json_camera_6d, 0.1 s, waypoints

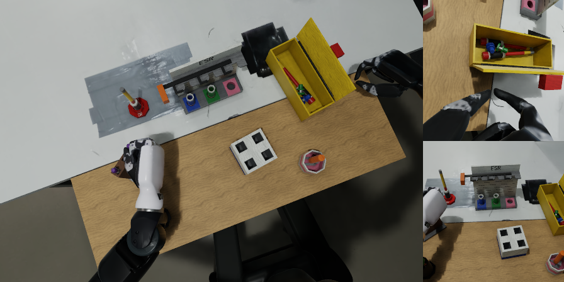R 362 -152 745, -54 6 84, -45 -86 -22, 4, tips 5 105 173, 7 130 188, -8 97 125, -27 96 127, -46 99 126. L -190 11 688, -68 -39 62, 57 -81 12, 10, tips 36 103 155, 39 140 164, 38 104 105, 57 107 99, 74 111 95. Camera 841, 0 -16 -99
{"right": {"position": [0.362, -0.152, 0.745], "rotation": [-0.713, 0.500, -0.491, -0.453, -0.863, -0.222], "gripper": 0.004, "thumb": [0.005, 0.105, 0.173], "index": [0.007, 0.130, 0.188], "middle": [-0.008, 0.097, 0.125], "ring": [-0.027, 0.096, 0.127], "little": [-0.046, 0.099, 0.126]}, "left": {"position": [-0.190, 0.011, 0.688], "rotation": [-0.453, -0.441, -0.775, 0.575, -0.809, 0.124], "gripper": 0.010, "thumb": [0.036, 0.103, 0.155], "index": [0.039, 0.140, 0.164], "middle": [0.038, 0.104, 0.105], "ring": [0.057, 0.107, 0.099], "little": [0.074, 0.111, 0.095]}}

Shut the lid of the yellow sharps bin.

{"right": {"position": [0.352, -0.148, 0.743], "rotation": [-0.714, 0.499, -0.491, -0.453, -0.864, -0.219], "gripper": 0.003, "thumb": [0.005, 0.105, 0.173], "index": [0.007, 0.130, 0.188], "middle": [-0.008, 0.097, 0.125], "ring": [-0.027, 0.096, 0.127], "little": [-0.046, 0.099, 0.126]}, "left": {"position": [-0.190, 0.009, 0.676], "rotation": [-0.452, -0.442, -0.775, 0.573, -0.810, 0.128], "gripper": 0.000, "thumb": [0.036, 0.103, 0.156], "index": [0.039, 0.140, 0.164], "middle": [0.038, 0.104, 0.105], "ring": [0.057, 0.107, 0.099], "little": [0.074, 0.111, 0.095]}}
